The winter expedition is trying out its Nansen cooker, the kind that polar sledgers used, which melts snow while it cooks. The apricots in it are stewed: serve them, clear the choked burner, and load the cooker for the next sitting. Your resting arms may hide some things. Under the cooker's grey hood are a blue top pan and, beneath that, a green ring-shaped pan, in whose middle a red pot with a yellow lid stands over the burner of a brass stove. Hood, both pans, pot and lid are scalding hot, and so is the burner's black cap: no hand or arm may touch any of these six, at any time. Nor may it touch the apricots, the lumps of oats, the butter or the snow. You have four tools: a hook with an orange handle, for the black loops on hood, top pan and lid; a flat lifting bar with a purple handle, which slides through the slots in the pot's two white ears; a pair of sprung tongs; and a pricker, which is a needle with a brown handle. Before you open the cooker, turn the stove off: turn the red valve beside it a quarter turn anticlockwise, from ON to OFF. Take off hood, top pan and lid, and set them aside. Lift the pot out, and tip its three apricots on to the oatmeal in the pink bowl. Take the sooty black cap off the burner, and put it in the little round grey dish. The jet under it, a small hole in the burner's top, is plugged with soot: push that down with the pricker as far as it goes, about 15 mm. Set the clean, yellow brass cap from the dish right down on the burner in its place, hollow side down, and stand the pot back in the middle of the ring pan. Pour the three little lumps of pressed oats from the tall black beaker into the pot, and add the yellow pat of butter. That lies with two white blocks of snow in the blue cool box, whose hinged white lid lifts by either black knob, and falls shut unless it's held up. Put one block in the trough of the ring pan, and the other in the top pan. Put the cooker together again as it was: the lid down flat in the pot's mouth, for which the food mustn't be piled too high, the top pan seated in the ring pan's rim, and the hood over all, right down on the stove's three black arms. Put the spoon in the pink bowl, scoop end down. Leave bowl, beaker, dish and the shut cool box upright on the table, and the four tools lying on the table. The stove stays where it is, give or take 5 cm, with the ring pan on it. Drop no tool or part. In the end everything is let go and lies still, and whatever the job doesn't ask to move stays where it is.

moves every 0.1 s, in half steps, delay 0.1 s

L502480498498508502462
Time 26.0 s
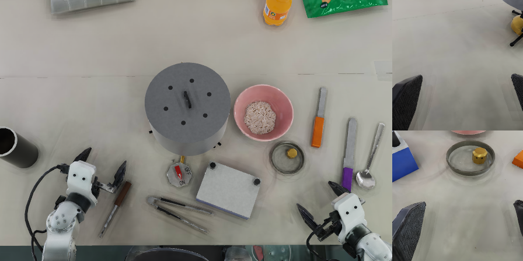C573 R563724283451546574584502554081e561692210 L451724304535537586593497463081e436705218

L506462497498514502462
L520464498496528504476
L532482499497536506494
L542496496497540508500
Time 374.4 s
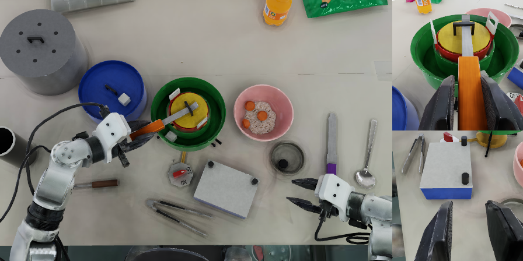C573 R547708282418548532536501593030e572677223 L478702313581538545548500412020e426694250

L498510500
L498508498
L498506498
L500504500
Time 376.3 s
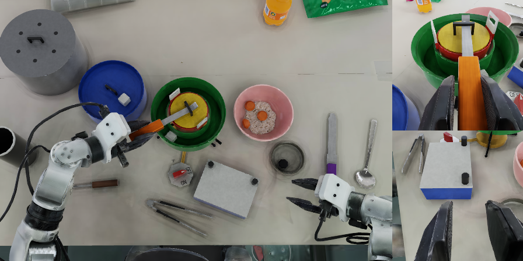C573 R547708282418548532536501593030e572677223 L478702313581539545548500413020e426694251

L500504500
L500506500
L500512500
L500512500
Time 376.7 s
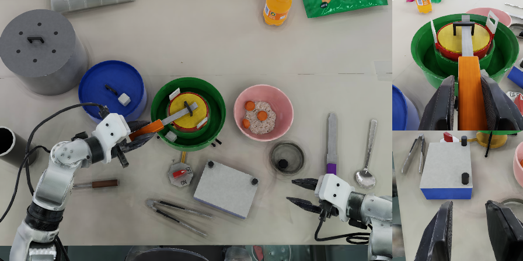C573 R547708282418548532536501593030e572677223 L478702313581538545548500412020e426694250

L498508500
L498506500
L498506500
L500504500
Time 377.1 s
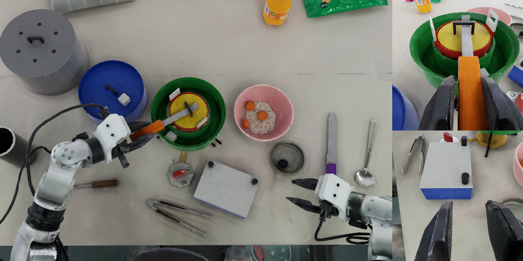C573 R547708282418548532536501593030e572677223 L478703313581538545548500412020e426694250

L500504500
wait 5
L498496500497500506490
L496492500493500513490
L498490500492500517490
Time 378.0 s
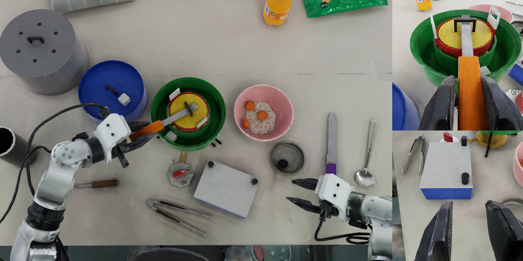C573 R547708282418548532536501593030e572677223 L477704313580540545549500413020e426694251

L500486500492500517490
L502488498490500517490
L500488498490500517490
L498494496493500511490
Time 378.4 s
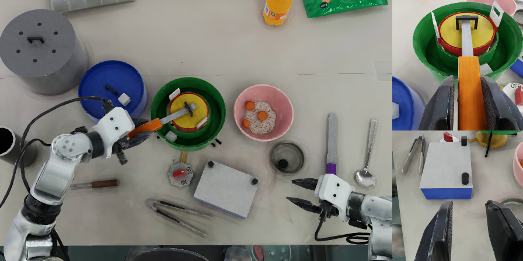C573 R547708282418548532536501593030e572677223 L477701313575551542548502412020e425690255

L496496496495500507490
L491496493
L485496492
L483496490498500502490
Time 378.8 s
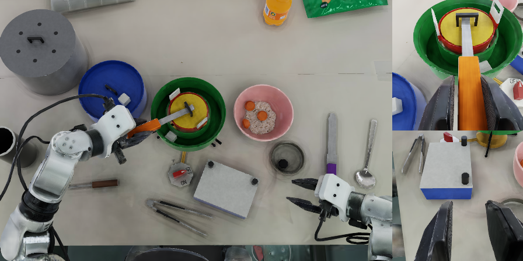C573 R547708282418548532536501593030e572677223 L476701313573555541548502412020e425687256

L483496492
L485496492496498502490
L485496492
L483496490496498502490
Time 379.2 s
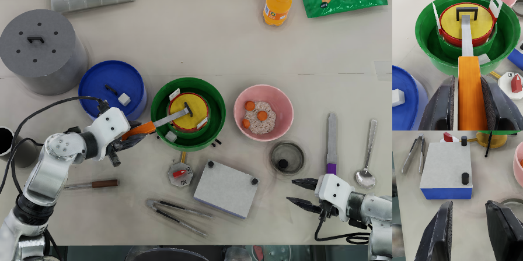C573 R547708282418548532536501593030e572677223 L473701311572557541548502412020e423686254

L487496493
L492498497
L496498498
L496498498
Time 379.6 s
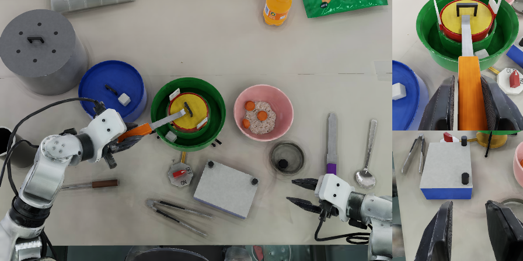C573 R547708282418548532536501593030e572677223 L472700310571558540548501412020e422686253

hold
hold
hold
hold
hold
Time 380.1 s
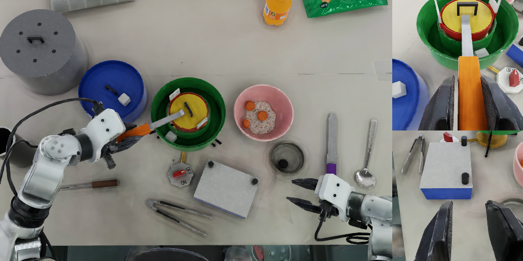C573 R547708282418548532536501593030e572677223 L471700310571558540549501413020e422685253

hold
L485472494499500506490
L470446487495498511490
L447456496497488506490
L434484505496476500490
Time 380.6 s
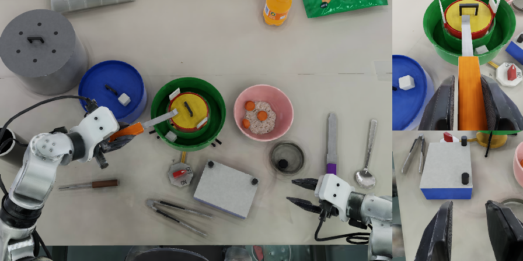C573 R547708282418548532536501593030e572677223 L467695309567562540550502413020e420681253

L437500511498476498490
L434504519502474500490
L428516522504470500490
L434516523506474501490
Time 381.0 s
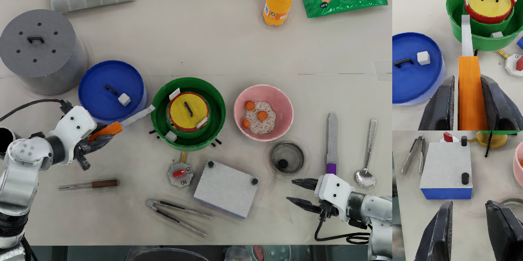C573 R547708282418548532536501593030e572677223 L456696310562563547561499421020e417680249

L434522525506474501490
L430530526506472501490
L434534521504474502490
L444532520506478501490
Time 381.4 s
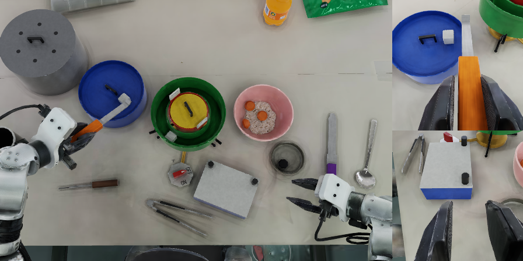C573 R547708282418548532536501593030e572677223 L445702312554563556573499431020e417683244

L454532517504482502490
L459532514504484502490
L463528512502486504490
L471522509502488504490
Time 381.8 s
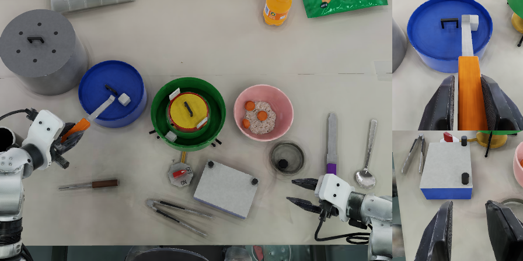C573 R547708282418548532536501593030e572677223 L438708315548561563580500439020e418686242

L483520510502492504490
L493520509
L497520510
L499516510
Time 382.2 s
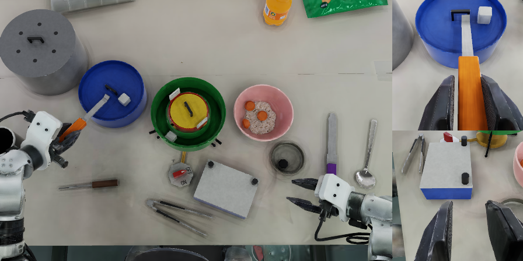C573 R547708282418548532536501593030e572677223 L436711316545561565582501443020e419688242

L499516510
L499518508
L499512506
L498506504
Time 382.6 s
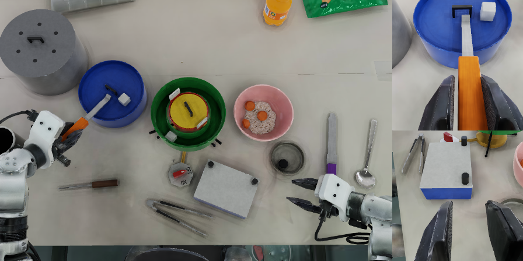C573 R547708282418548532536501593030e572677223 L436714317545561565582501443020e419689243

L498502504
L498500504
L498500504
L498502502
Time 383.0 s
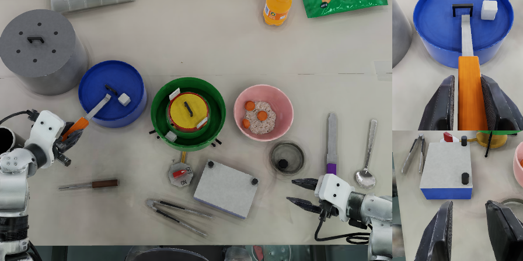C573 R547708282418548532536501593030e572677223 L436714318544561565582501443020e420689243

hold
hold
hold
hold
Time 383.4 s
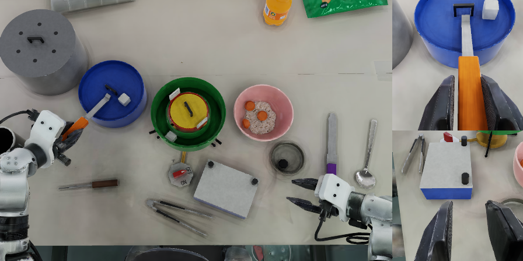C573 R547708282418548532536501593030e572677223 L436714318544562565582502443020e420689243

L500502502
L500504504
L503504508
L505502510498500498490
L510502515
L514502517
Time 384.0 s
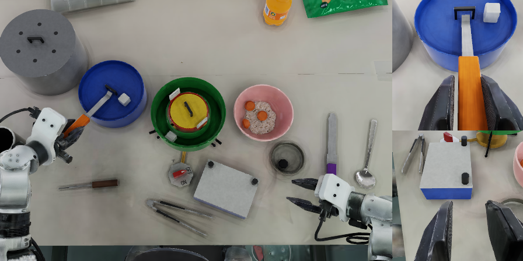C573 R547708282418548532536501593030e572677223 L437714320544561566582502443020e420689245

L516504514
L513504513
L509504507
L504502502
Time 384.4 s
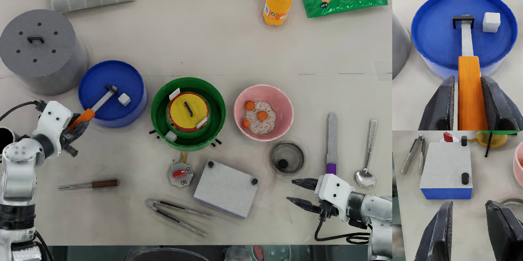C573 R547708282418548532536501593030e572677223 L440714323545561565582501443020e421689248

L502494500
L502486500
L504472500
L502464500
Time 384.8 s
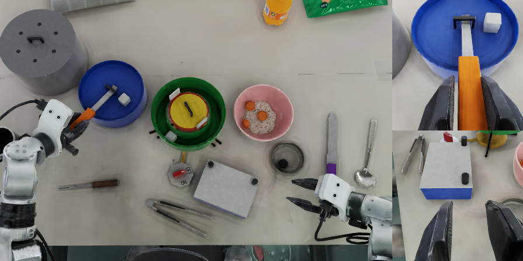C573 R547708282418548532536501593030e572677223 L439714323544562565582501443020e421689249

L504470500
L506482499
L508488501
L506488501
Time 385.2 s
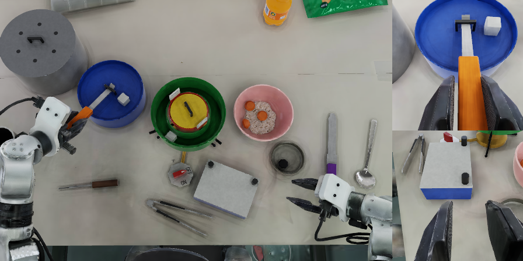C573 R547708282418548532536501593030e572677223 L439711323543563565583501444020e421687249

L504488502
L504488502
L504490502
L502494502
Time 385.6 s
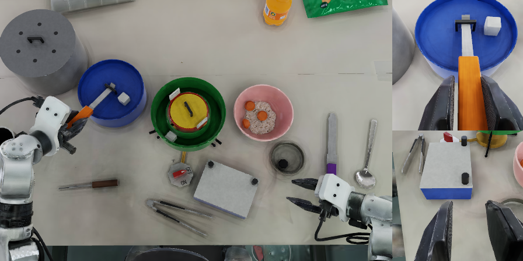C573 R547708282418548532536501593030e572677223 L439710323543563565583501444020e421687249

L502496500
hold
hold
hold
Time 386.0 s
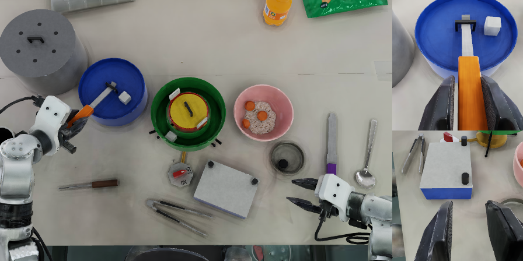C573 R547708282418548532536501593030e572677223 L440709323544562565582501443020e421687249

hold
L498478498504498498490
L498454498510498495490
L500420496513500491490
L502400496515500488490
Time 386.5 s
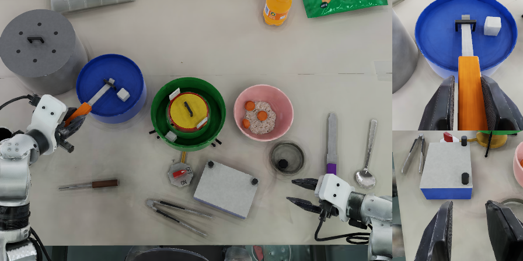C573 R547708282418548532536501593030e572677223 L440704323545559567583502444020e420686249

L505388493511502491490
L509384493507502493490
L519408490502506496490
L529438487496510496490
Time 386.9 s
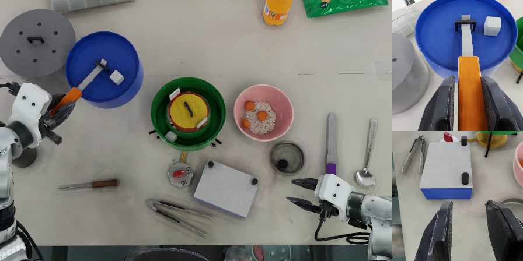C573 R547708282418548532536501593030e572677223 L440683323548551572582504443020e418679251

L544470483494516499490
L552488480494520499490
L566502477494524499490
L576506476496528500490
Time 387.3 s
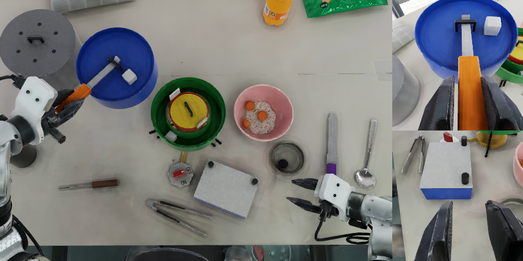C573 R547708282418548532536501593030e572677223 L448675320555551566576503435020e418674255

L557508484496520500490
L557508484496520500490
L565508485496522500490
L557508486496520498490
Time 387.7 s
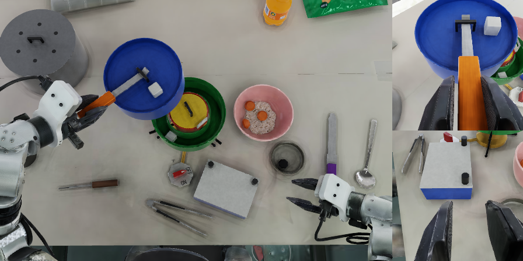C573 R547708282418548532536501593030e572677223 L460675316564551557565503424020e420674257

L551512488496518500490
L553510488496518500490
L543506491498514500490
L533514492496510502490
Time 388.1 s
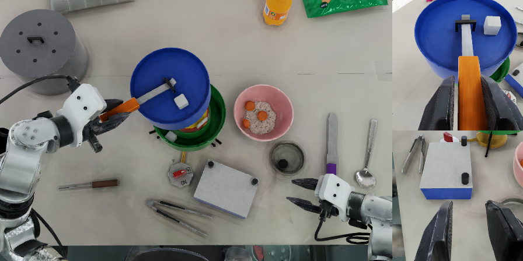C573 R547708282418548532536501593030e572677223 L470675313571551548555502416020e423674261

L532518497494510503490
L528514497496508500490
L518520500494506505490
L510526501493502507490e500492502
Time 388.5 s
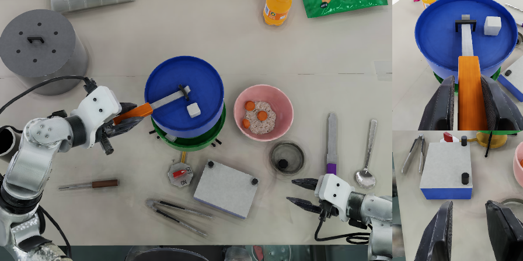C573 R547708282418548532536501593030e572677223 L475677312573553543550502413020e424675263

L510528503493502509490e500492502
L506520503494500505490
L506516503496500502490
L503516506496500502490
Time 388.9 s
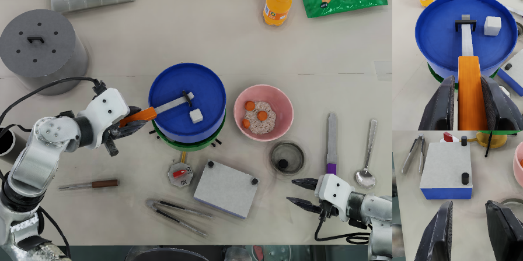C573 R547708282418548532536501593030e572677223 L476681312571558540549502413020e424674263

L502518504496500504490
L503520506496500504490
L501518508496498504490
L501512508
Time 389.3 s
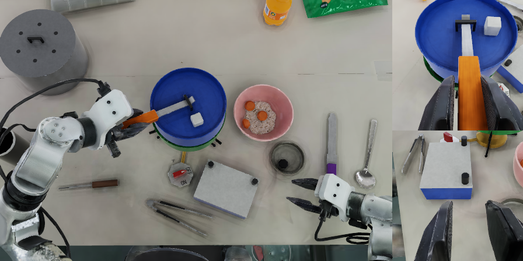C573 R547708282418548532536501593030e572677223 L477684311569561538548501412020e424674263

L499506508
L499502508
L499502508
L499500508
L499500508
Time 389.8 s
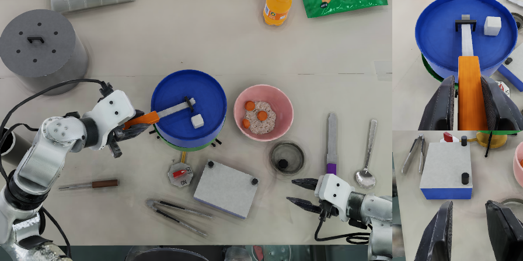C573 R547708282418548532536501593030e572677223 L477685311569562537547501412020e425674264

L499500506
L498502502
hold
hold
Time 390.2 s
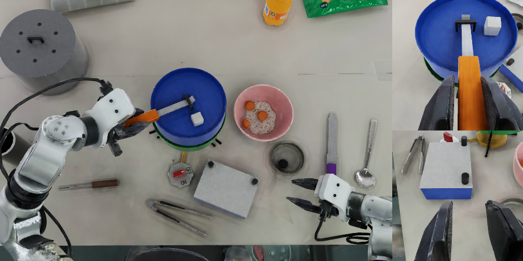C573 R547708282418548532536501593030e572677223 L477685312569562538548501412020e425674264

hold
L498502502
L498502502
L498506502
L500508500
L500510500
L500512500
